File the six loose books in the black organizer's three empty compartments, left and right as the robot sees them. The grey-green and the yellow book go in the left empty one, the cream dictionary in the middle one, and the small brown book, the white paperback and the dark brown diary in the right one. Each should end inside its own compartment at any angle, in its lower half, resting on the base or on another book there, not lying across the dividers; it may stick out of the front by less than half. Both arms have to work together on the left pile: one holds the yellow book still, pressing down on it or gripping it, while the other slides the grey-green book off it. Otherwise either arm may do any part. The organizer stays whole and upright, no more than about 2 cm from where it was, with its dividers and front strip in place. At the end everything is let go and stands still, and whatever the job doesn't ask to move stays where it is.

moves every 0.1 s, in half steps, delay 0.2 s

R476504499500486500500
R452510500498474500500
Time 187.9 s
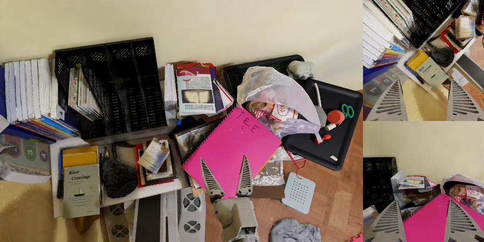C572 R538653274494534594600500506119e527615110 L409636266507600502581495442119e447505207

R438518501500466500500
R432526501502462500500
R456516502502476500500
R458518504504476500500
R444528502506466502500
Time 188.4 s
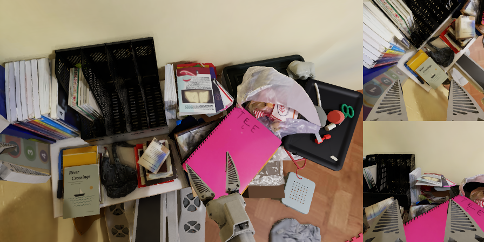C572 R526657274472535590596500530119e535620113 L409636266507600502581495442119e447505207

R460522502504476502500
R462522504504476502500
R450530502506466504500
R450532500506460504500
R454528500506460504500
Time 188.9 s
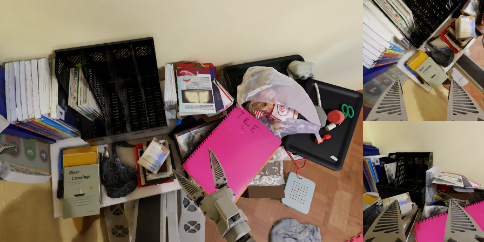C572 R514664273450531581585501552119e545628120 L409636266507600502581495442119e447505207

R460524502506460502500
R466520502506462502500
R482508505504476502500
R482506503504480502500
R478508497504476502500
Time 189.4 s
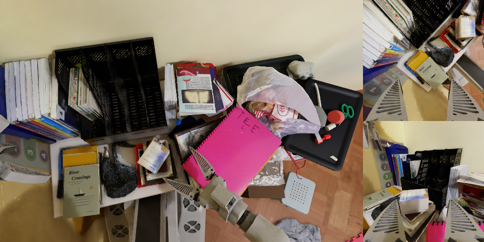C572 R503671272425527561564502577119e558638135 L409636266507600502581495442119e447505207

R482508499504478502500
R488504503502484502500
R490504504502486502500
R490504502504488502500
R490504502504488500500
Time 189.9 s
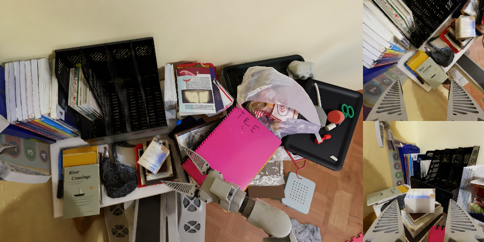C572 R498674271415525547548502587119e564643146 L409636266507600502581495442119e447505207

R490502502502488500500e525500529
R492502502502490502500e529498529
R494506502502490500500
R496502502502494500500
R498496502
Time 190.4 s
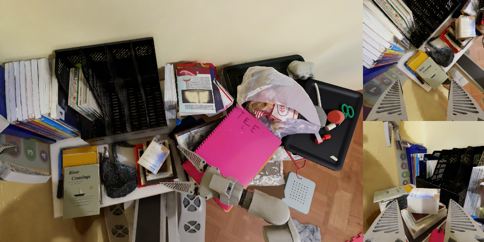C572 R496676271411523539541501591119e568644152 L409636266507600502581495442119e447505207

hold
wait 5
R492506504
R484510507
R473518515
R467524519
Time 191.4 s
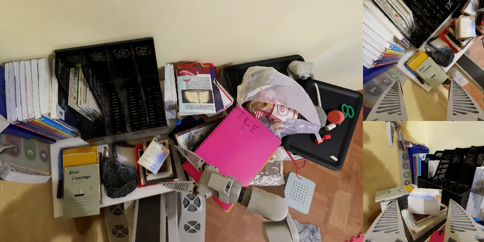C572 R495676271410522537539501592119e568645154 L409636266507600502581495442119e447505207

R469522521e493508514
R473518519e495506512
R481512515
R487508511
R494506510
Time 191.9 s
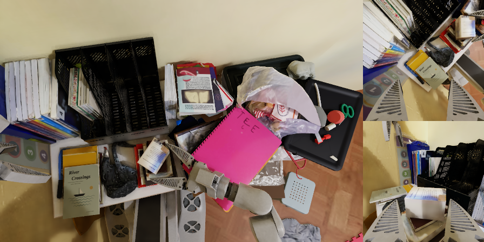C572 R486681274410522537539501592119e566647158 L409636266507600502581495442119e447505207

R496506506
R500506504500502500460
R502506502500502500460
R502506502500502498460
R502506502500502498460
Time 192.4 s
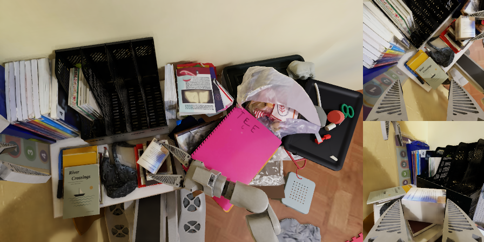C572 R485681275410522538539500592106e565648159 L409636266507600502581495442119e447505207

R502506500500502498460
R502494500
R500482500
R502452500
R502428500
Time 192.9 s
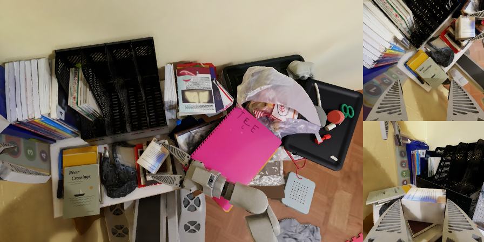C572 R484680275410522539540500592106e565647158 L409636266507600502581495442119e447505207

R500436500
R500454498
R502476500
R500490500
hold
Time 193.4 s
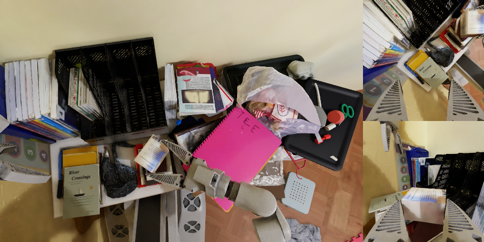C572 R485668275411523539540500592106e568645157 L409636266507600502581495442119e447505207

R502496500
R502496500
R502496502
R500496502
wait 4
R487490511498494492490
R473480525497488486490
R456468536497484478490
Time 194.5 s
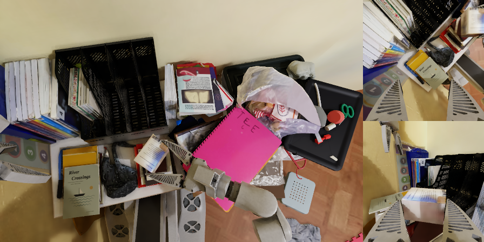C572 R485667276411524538539500592106e569645159 L409636266507600502581495442119e447505207

R452464544497484470490
R471472533501490480490
R478472535503490478490
R466478535499488470490
R468468543502488466490
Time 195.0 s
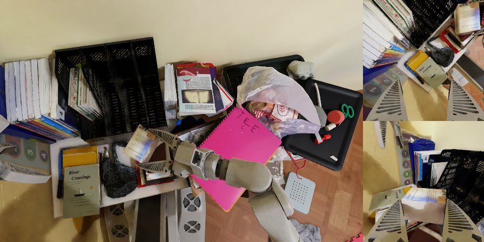C572 R476662282413541527529498596106e575644182 L409636266507600502581495442119e447505207

R474468545504490466490
R482472545506492466490
R486470545508492466490
R488472542507492468490
R490472542507492470490
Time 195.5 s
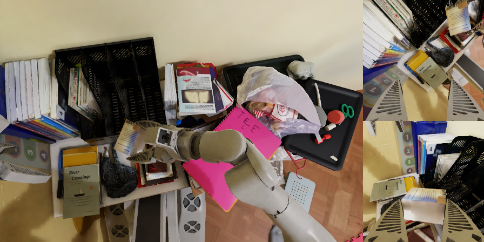C572 R467660288426565517517494598106e575636215 L409636266507600502581495442119e447505207

R490474540509492470490
R490474540509492470490
R492474540509492472490
R492474540511490472490e470404579
R492476540513490471490e469398573
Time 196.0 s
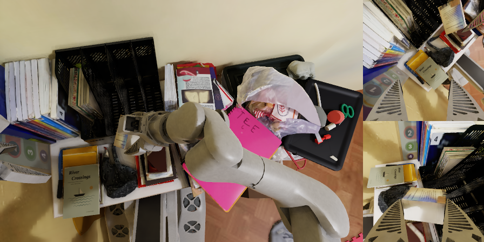C572 R465659293445583513505488599105e568620240 L409636266507600502581495442119e447505207

R496470546517490469490
R494470544521490469490
R494474542523492467490
R494480538523496467490
R496476542527500467490
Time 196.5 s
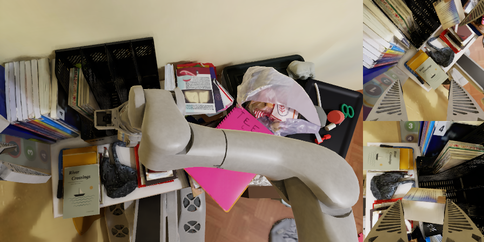C572 R464658299469593517491479597105e558597255 L409636266507600502581495442119e447505207

R502474550532504463490e401322524
R504474552534506459490e374334508
R500476552534508459490e356364492
R492480548532508463490e349404477
R482504551521504479490
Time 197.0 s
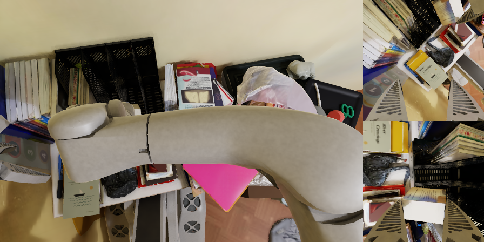C572 R466660304501594534485467593105e538567261 L409636266507600502581495442119e447505207

R480534553510502490490
R490532536504502496490
R491538528e478504495
R492550542504500502490e482506495
R486542541
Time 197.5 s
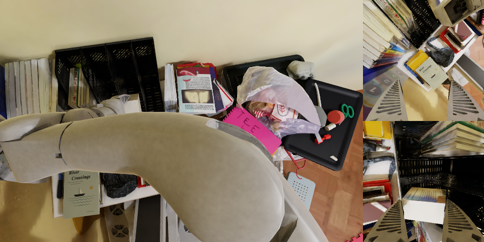C572 R464667313513590542483460590105e519561259 L409636266507600502581495442119e447505207

R486544541506496506490
R492554542508494508490
R498548534508496506490
R499542526506496506490
R499536526508494506490e514514505
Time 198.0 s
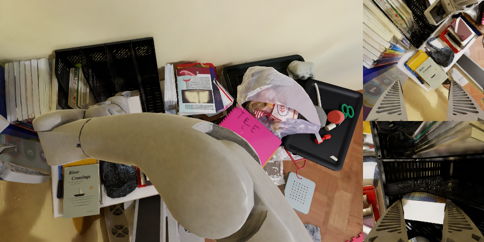C572 R461677321507588546484456588105e519566260 L409636266507600502581495442119e447505207

R501532524506496506490e514510503
R495522518504496504490
R499518520
R501514520504500502490
R499512516
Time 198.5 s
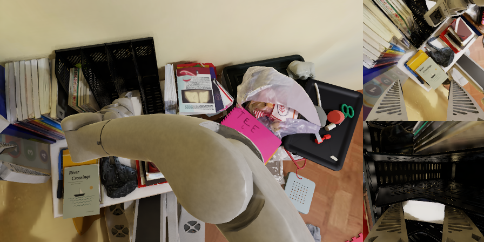C572 R461685326502587549483452586105e522570261 L409636266507600502581495442119e447505207

R501510514
R501508516
R499508514
R499508512
R501508512
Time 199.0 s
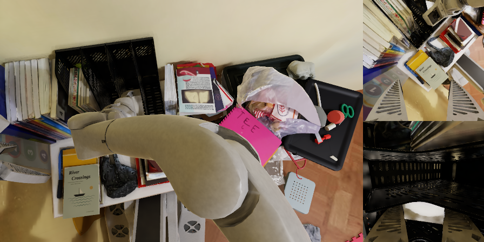C572 R461688328501587550484451586105e522573261 L409636266507600502581495442119e447505207

R502504510502498500516
R502500508502498500516
R502498508502498498515
R502498508502498498505
R502498508
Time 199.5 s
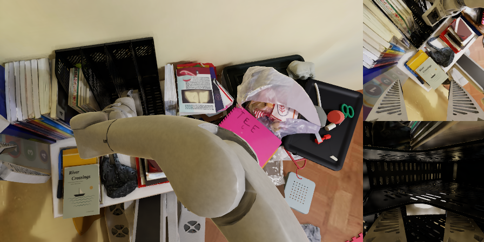C572 R460690328501587550483451585118e522574261 L409636266507600502581495442119e447505207

R502498504
hold
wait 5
R502488498
R504476494
R511448486
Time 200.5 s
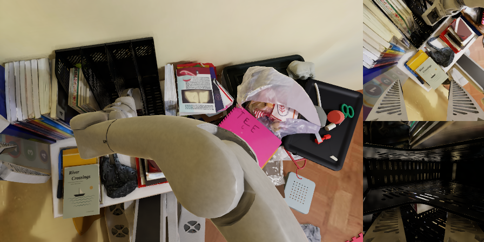C572 R461689329501586551482450585119e522573261 L409636266507600502581495442119e447505207

R515424481
R521404483
R523396483
R513414477506500510472
R505436468507496518472
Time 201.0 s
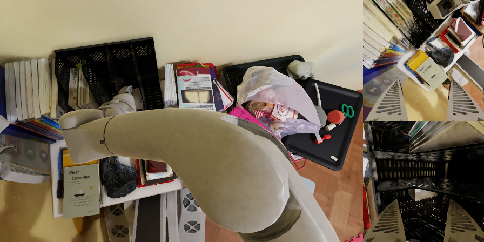C572 R464671324500586551482450585119e530562260 L409636266507600502581495442119e447505207

R502466456509496528488
R490482452510494536500
R495502442508498538500
R499512436506502538500
R503522434504504538500
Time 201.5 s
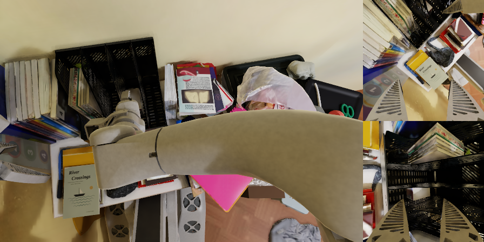C572 R462661316480579558490439579090e549558259 L409636266507600502581495442119e447505207

R505526434502508540500
R509530436502512540500
R511534436500514538500e580608456
R515536437498514536500e575612443
R521540439496516536500
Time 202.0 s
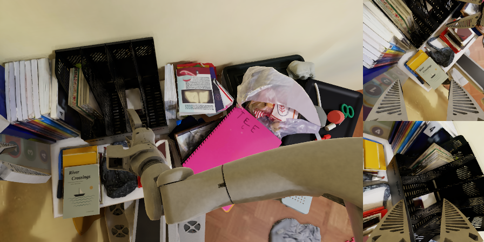C572 R463665302458563565516435574090e572575252 L409636266507600502581495442119e447505207

R527542439494518536500
R527538443494520536500
R528536445492520536500e557590398
R530534445492518536500e555584386
R543544442488520534500
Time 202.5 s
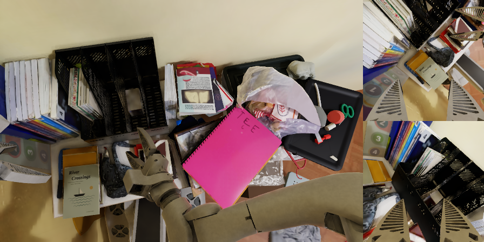C572 R467670289449547572546444569090e587597235 L409636266507600502581495442119e447505207

R541542442489522532500
R540532450491522532500e524546403
R540534448489520532500e523542397
R544540446489522530500
R543540444489522528500
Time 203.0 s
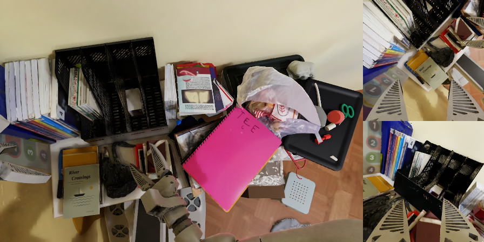C572 R475675277449533579573468560090e597612208 L409636266507600502581495442119e447505207

R543542440489520526500
R539540442489518522500
R528536453489512512500
R522530459490512510500
R521518473496512510500
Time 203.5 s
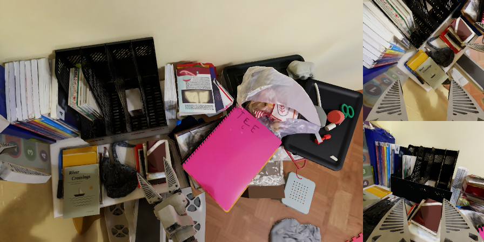C572 R483680266455527585586488549090e598620188 L409636266507600502581495442119e447505207

R520526463494510510500
R515522471494508508500
R511516478496506506500
R511512484498506504500e494508464
R511510486498506504500e494508464
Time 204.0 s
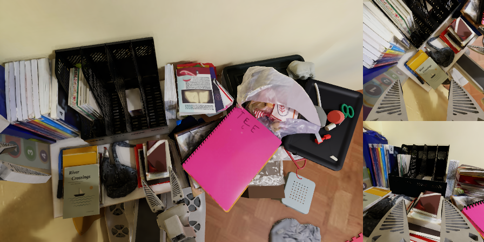C572 R486682262459525588590495543090e597623177 L409636266507600502581495442119e447505207

R507514478496504504500
R507512484498504504500
R508508490498506504500
R508506494e492504466
R504506494e495502472
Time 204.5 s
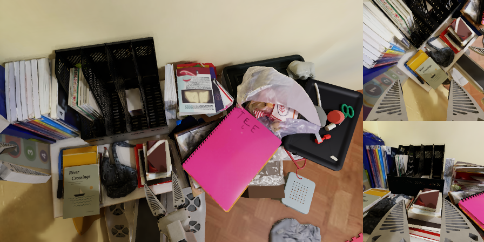C572 R488683260462524589592499539090e596624171 L409636266507600502581495442119e447505207

R501514484
R500506494
R500504498
R502504498
hold
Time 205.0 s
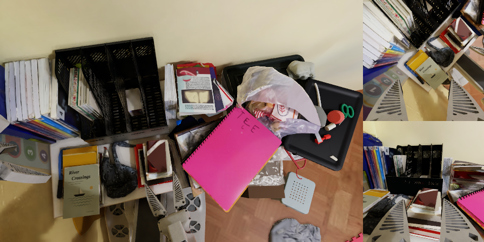C572 R489683259463524590593500538090e595625168 L409636266507600502581495442119e447505207

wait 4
R496506510
R493512518500502500500
R490520534500504500500e475530483
R486524543502504502500e465538476
R485534523496504502500
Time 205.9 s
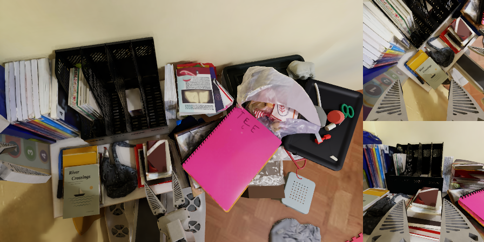C572 R488684264464523591593499537090e593627167 L409636266507600502581495442119e447505207

R487528523
R491514524
R493508524500502500500e475518475
R495506516e475514467
R494516490
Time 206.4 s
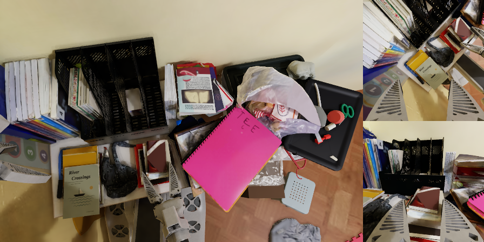C572 R485689270466523591594500535090e588633165 L409636266507600502581495442119e447505207

R498508494498502500460
R500502500500502500460
R502502500500500500460
R502502500500500500460
R502502500500500500460
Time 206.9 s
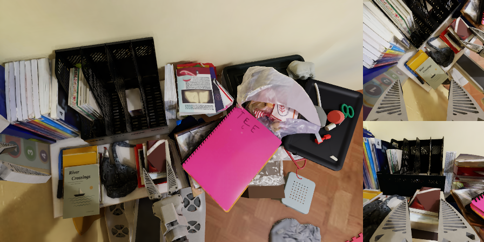C572 R484690271466524591594500535076e585635161 L409636266507600502581495442119e447505207

R502490500
R502478500
R500450500e505486476
R500430500e509480468
R495446486
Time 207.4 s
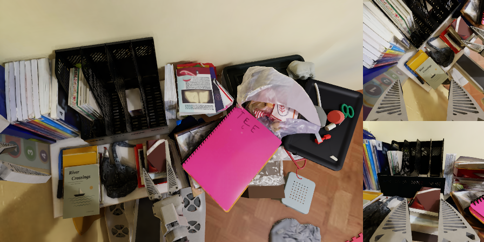C572 R485684273467523592594499534076e586633161 L409636266507600502581495442119e447505207

R496462490
R500482498
R500494500e495500486
Re493502486
R498500494
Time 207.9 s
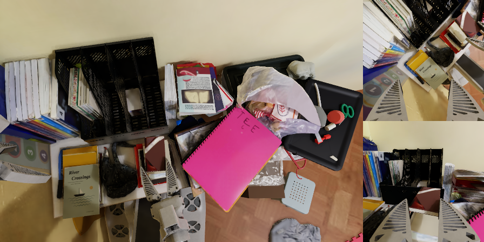C572 R485675271466524591594499535076e588631158 L409636266507600502581495442119e447505207

hold
R498496500
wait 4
R492484510496492494490
R483470519494484490490
R477452531493478482490
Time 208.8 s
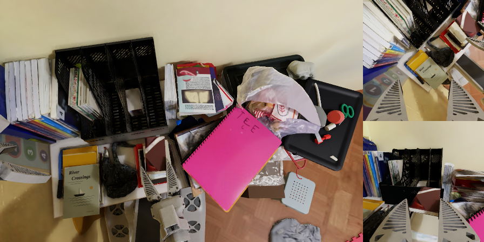C572 R484675271466525591593500536076e588630158 L409636266507600502581495442119e447505207

R474448535491472476490e529482567
R472442535495470474490e521490575
R473458523493472472490
R479458527497472470490
R483452533501472470490
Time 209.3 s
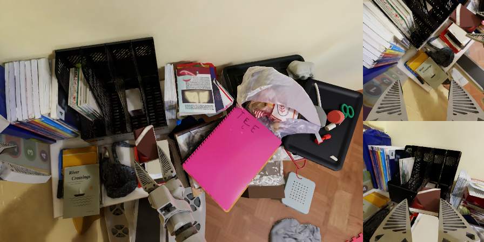C572 R479665278453539579583488555076e594627173 L409636266507600502581495442119e447505207

R491456532501476468490e467526613
R495454532503478468490e454526624
R499454530505480468490
R508454534507482468490
R515456529507484472490e483454615
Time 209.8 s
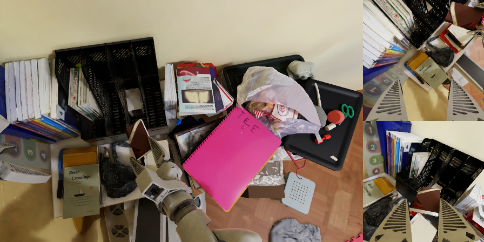C572 R475658282450556566562470573075e589630200 L409636266507600502581495442119e447505207

R519460527507486474490e500432600
R531462533507490474490
R531464533507492476490
R525470533505492476490
R524472537505494476490e505398570
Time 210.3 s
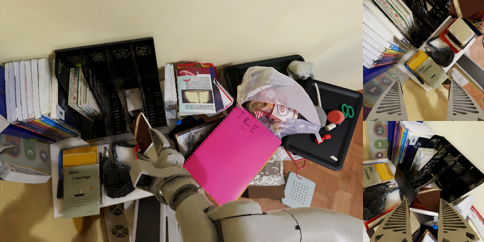C572 R480652286456566561542455579075e584620225 L409636266507600502581495442119e447505207

R524466549507496474490
R518466553507496472490
R510474554509494468490
R505474558510494466490
R499482560508494466490
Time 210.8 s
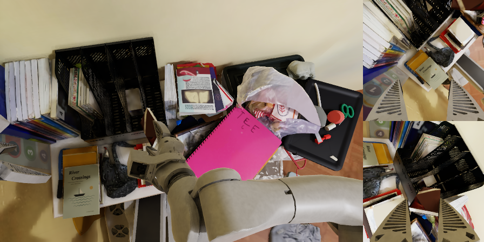C572 R485652292470576558524447582075e580599242 L409636266507600502581495442119e447505207

R493486560510494464490
R488498554508496462490e399394556
R484500553506496462490e386402545
R478510555505496468490
R479522559505496474490
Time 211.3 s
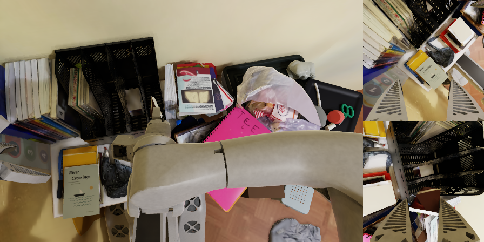C572 R486655304496581559500441581075e561575257 L409636266507600502581495442119e447505207

R486538553503498484490
R488540554502500494490
R494540540
R496548536e484508503
R496554544e482502501
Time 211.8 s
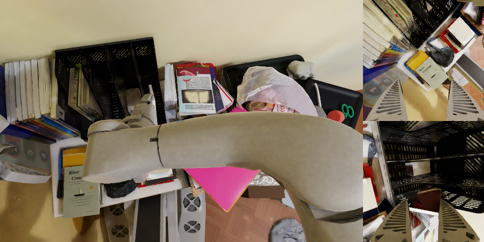C572 R482662319505578562491438578075e545570261 L409636266507600502581495442119e447505207

R488536542502502502490
R492538540502504506490
R496554536498504508490e496506500
R501548526498504506490e494492500
R493526528502502508490
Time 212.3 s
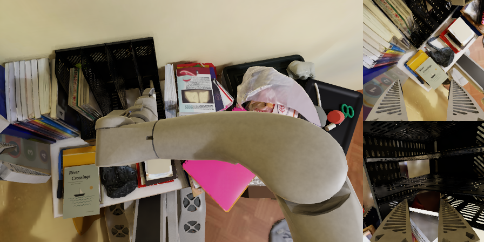C572 R482673328505579562493439579075e543573262 L409636266507600502581495442119e447505207

R493524528502502508490
R499530520498504506490
R501528514e494502500
R499522512e494498500
R495510512
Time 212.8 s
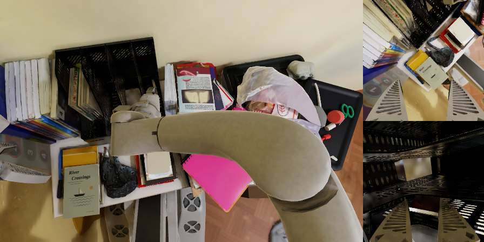C572 R481682333502579561498439579075e543575262 L409636266507600502581495442119e447505207

R500508510
R502512508
R500512506
R500512506
R500512506
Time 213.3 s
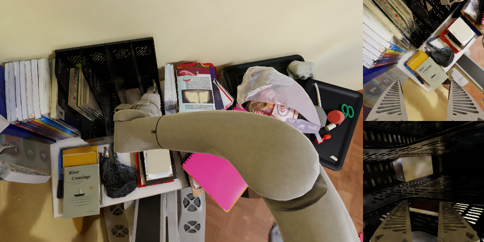C572 R481685336502579561498439579075e542575262 L409636266507600502581495442119e447505207

R500510504
R500506502500500502515
R502504502500500502515
R502504500500500502514
hold
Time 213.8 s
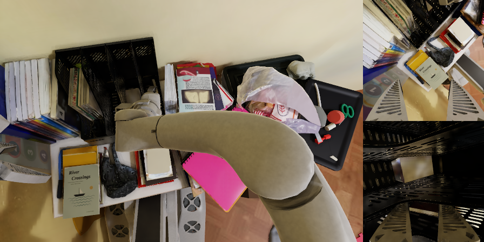C572 R481686337502579561498439579080e541576262 L409636266507600502581495442119e447505207

hold
hold
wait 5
R500490492
R501480484
R501454470500502498500
